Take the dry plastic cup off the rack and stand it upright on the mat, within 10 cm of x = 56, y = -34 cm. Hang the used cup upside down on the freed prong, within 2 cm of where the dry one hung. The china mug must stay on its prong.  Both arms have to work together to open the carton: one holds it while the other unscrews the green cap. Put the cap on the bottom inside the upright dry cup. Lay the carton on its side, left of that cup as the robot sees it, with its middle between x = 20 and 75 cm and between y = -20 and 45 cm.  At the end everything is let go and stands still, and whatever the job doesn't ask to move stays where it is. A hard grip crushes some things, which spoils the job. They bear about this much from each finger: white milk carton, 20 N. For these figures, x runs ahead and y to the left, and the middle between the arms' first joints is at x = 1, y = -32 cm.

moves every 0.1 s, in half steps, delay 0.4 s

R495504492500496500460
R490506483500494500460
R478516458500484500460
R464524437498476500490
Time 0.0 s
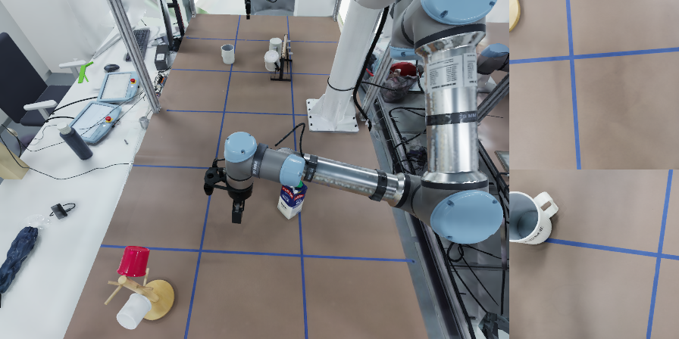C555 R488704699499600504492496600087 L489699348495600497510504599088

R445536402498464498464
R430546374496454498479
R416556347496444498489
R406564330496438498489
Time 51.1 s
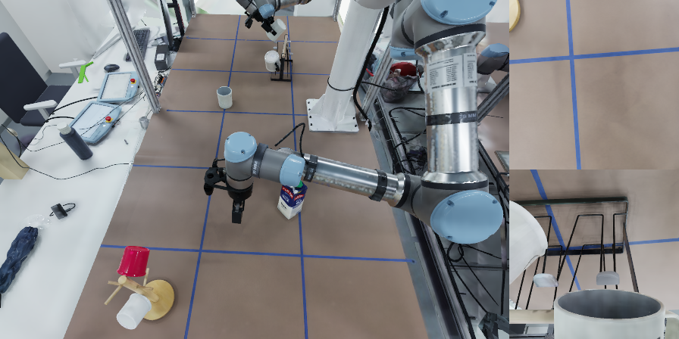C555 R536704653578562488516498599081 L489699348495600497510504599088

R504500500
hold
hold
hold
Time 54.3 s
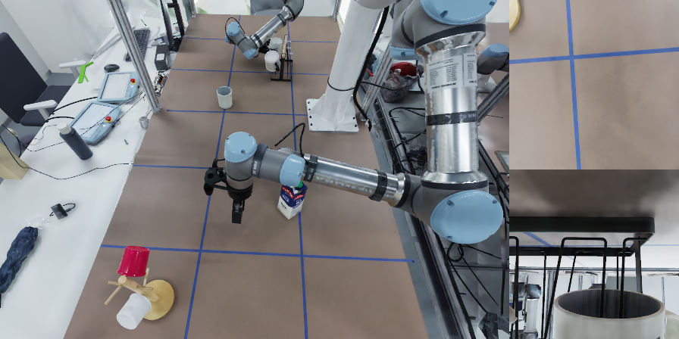C555 R536731653598516486514499599081 L489699348495600497510504599088

R490498503500500500506 L541526577478524458500
R480496504 L553534598473532446500
R462492505 L567540621466538433500
R447488509 L576544636461544425500
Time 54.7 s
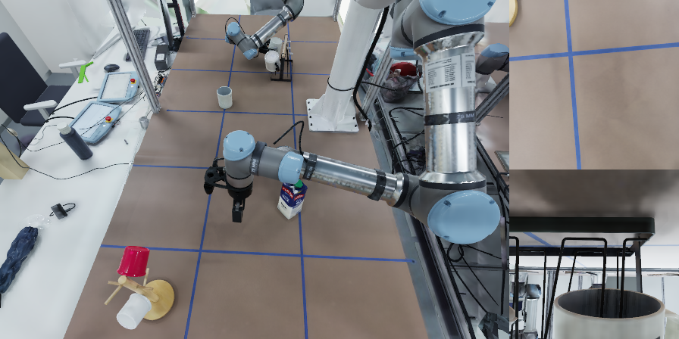C555 R536731653598516486514500599084 L490699349499600495512505599088

R437480510501502508500 L583546645459548419500
R431472510502502518500 L586546649456550416500
R424452509503500538500 L588548651456550414500
R416436507507500554500 L588546653454550414500
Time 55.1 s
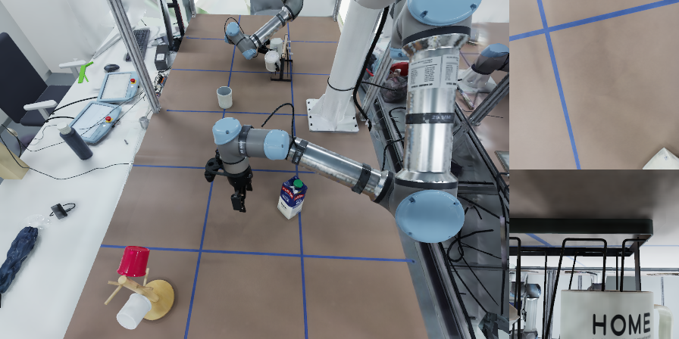C555 R534731654598516487514500599087 L496704360518597483525512596088

R411418492506496572500 L584544649456548416500
R406404476506492586500 L581542645459546419500
R402392457503488596500 L570536628464540429500
R400382439501484602500 L562530613468536439500
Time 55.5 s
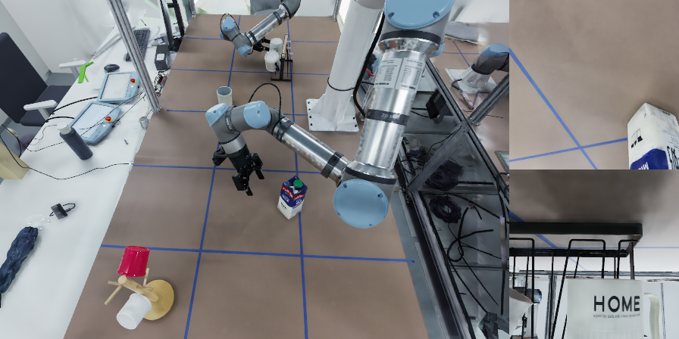C555 R525727655596525487513500599087 L507711379546578458551515584088

R402380414497480605500 L546522586476528452500
R404380394495476607500 L536516565481520464500
R413394361493470601500 L522510540488512477500
R423406336492466595500 L514506525493508487500
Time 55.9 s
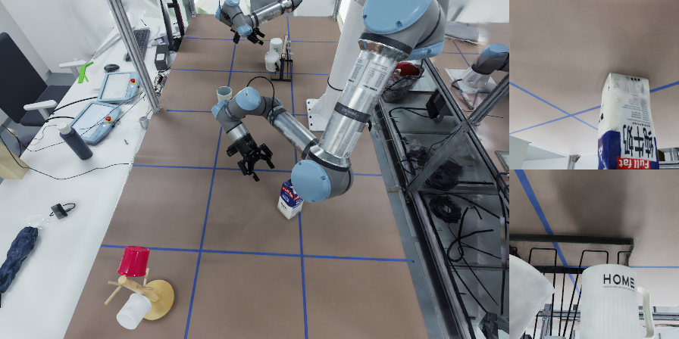C555 R515718652584553491509502600087 L515715394557555439568510572088

R441428312492462585500 L507504513495504492500
R456446295491460575500 L503502506
R466460294490460567500
R472466294489460559500
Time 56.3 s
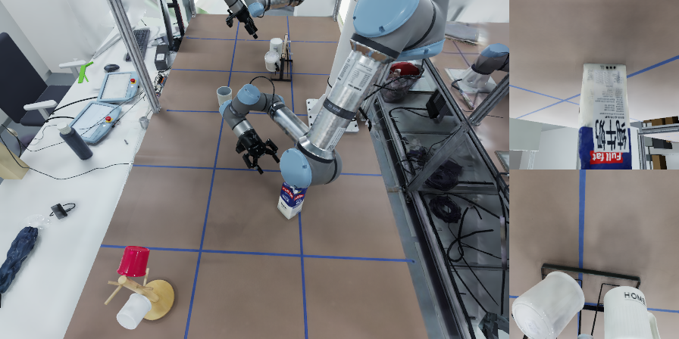C555 R503704641554584498497504600087 L520717403559540429576503565088

R478474317491466551500
R482478339492470543500
R487484377493478533500
R492488408494482525500
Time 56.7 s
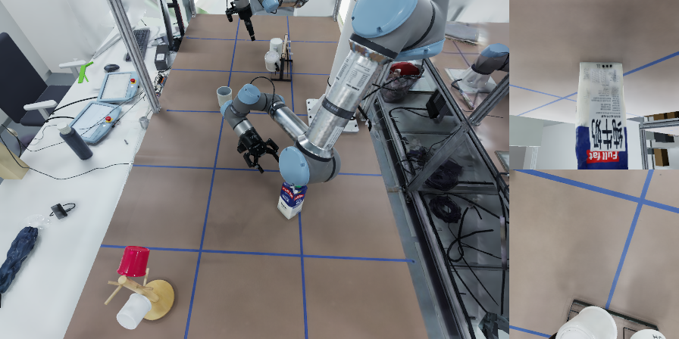C555 R496697615521598502476503597087 L520718404559537428577503564088

R495492440497488516500
R497494464499494508500
R498496480
R499496490
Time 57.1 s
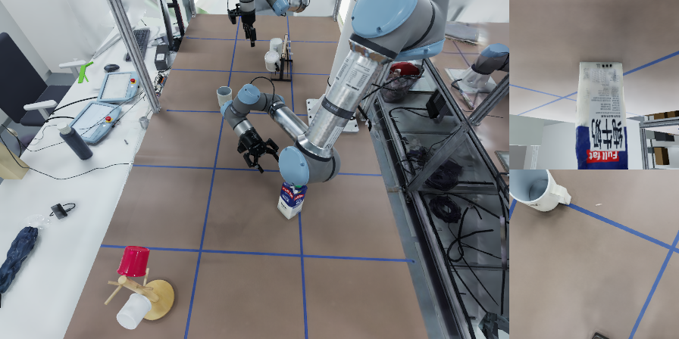C555 R494695598506600501466501594087 L520718404559537428577503564088

R500498496
hold
hold
hold
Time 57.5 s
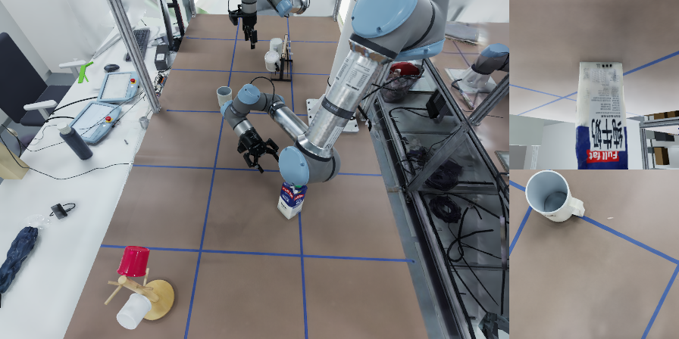C555 R494694592501600500462500593087 L520718404559537428577503564088

L507504493
L513508487
L529518465
L544526448
L560536428500502502500
L571542413
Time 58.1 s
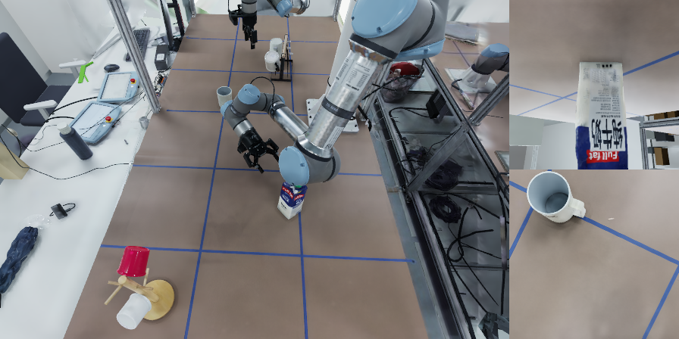C555 R493694592501600500462500593087 L520718403559537428577503564088

L571542415
L565538422
L556534433
L547528444
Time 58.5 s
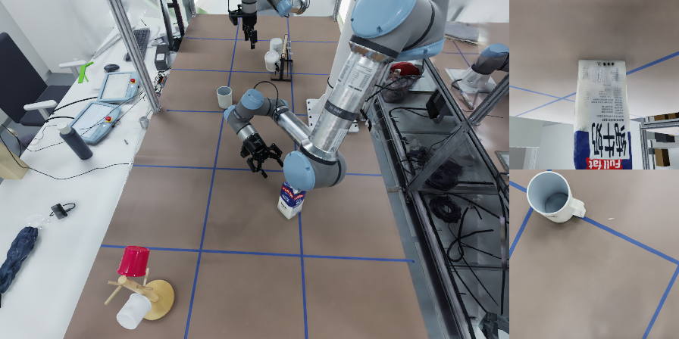C555 R493694592501600500462500593087 L526721397558537428577503564088

L542526448
L540524452
L538524454
L538524454
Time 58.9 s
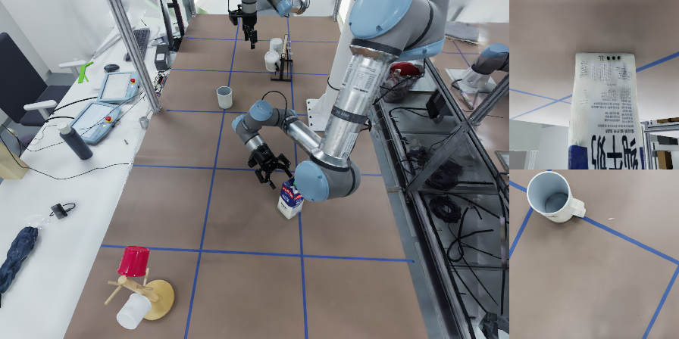C555 R494694592501600500462500593087 L533725388558538428577503563088

L534522459
L531520463
L522514474
L515510485
